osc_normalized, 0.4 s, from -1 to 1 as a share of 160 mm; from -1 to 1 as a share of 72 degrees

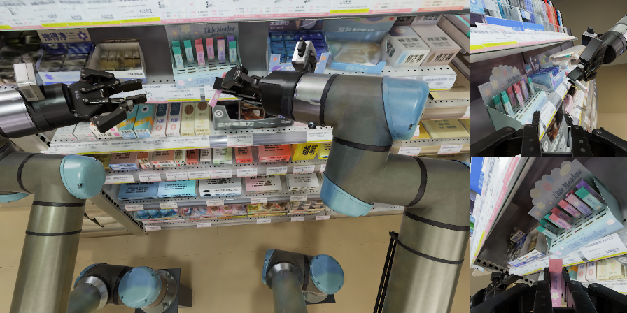R 289 0 1316, 60 74 -32, 25 -54 -80, 16. L 289 172 1311, 40 -90 -16, -90 -35 -25, 30. Camera -92 -3 1625, 56 -3 -83, -6 -100 -1

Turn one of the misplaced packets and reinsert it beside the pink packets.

[0.109, 0.089, -0.003, -0.179, -0.199, -0.133, 1.00, 0.035, 0.110, 0.021, -0.018, 0.152, 0.093, 0.31]
